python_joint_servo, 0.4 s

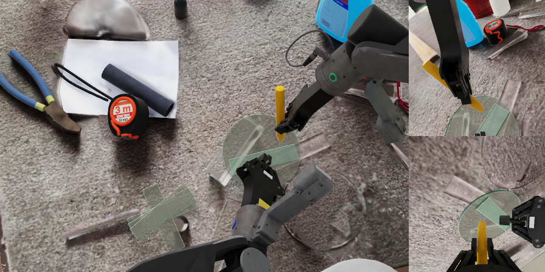R joints 98 68 -124 -104 -83 -47 -13, 360 -199 60, 5 47 -88, -54 76 37, 15. L joints -52 17 111 -106 -53 28 52, 326 -146 21, 63 -55 -55, -78 -45 -44, 0. Camera 126 80 1050, 27 -14 -95, -47 -88 0
right.servo_j([1.713, 1.184, -2.166, -1.818, -1.454, -0.819, -0.227])
right.gripper.move(0.015)
left.servo_j([-0.904, 0.291, 1.933, -1.853, -0.930, 0.488, 0.899])
left.gripper.move(0.000)

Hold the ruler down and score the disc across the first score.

right.servo_j([1.722, 1.214, -2.178, -1.815, -1.499, -0.831, -0.263])
right.gripper.move(0.000)
left.servo_j([-0.902, 0.293, 1.935, -1.852, -0.937, 0.494, 0.897])
